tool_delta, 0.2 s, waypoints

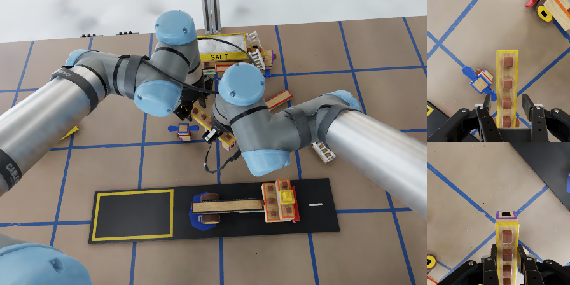R -23 692 335, -17 97 18, -69 2 -72, 31. L -92 695 400, 1 100 0, 68 0 73, 54. Camera 807, -5 92 40, 100 6 0

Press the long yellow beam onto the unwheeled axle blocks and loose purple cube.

R500500500500500500469 L500500502501501501460
